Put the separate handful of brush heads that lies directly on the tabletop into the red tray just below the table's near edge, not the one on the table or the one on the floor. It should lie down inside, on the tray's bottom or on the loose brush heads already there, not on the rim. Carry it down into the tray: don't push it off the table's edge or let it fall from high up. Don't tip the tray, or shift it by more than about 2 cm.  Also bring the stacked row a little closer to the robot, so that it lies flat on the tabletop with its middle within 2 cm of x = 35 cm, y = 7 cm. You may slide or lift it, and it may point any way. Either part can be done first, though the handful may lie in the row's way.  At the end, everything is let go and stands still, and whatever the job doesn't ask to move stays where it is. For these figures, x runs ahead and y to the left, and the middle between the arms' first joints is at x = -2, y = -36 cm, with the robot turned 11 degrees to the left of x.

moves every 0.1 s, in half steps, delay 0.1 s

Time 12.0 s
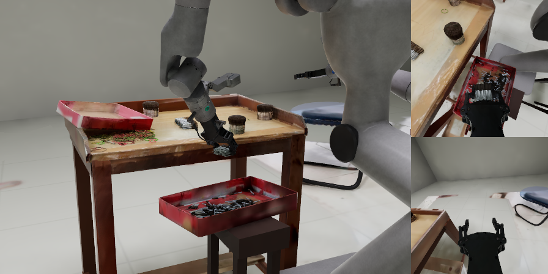C515 R594559697446525580583503555071e666556573 L511594535536579550580501440045e494465490

L506620490
L504598498
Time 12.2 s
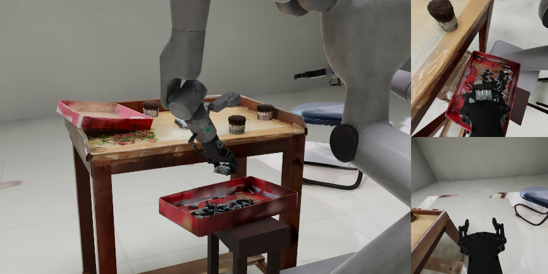C515 R594559697446525580583503555071e666556573 L511603534536579550580501440045e492473490

L503578497
L500554497
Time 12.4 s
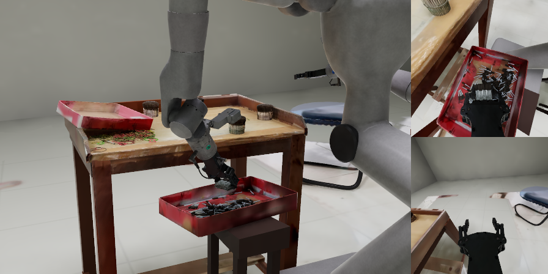C515 R594559697446525580583503555071e666556573 L511613534537579550580501440045e490483490

L503538500
L500526500
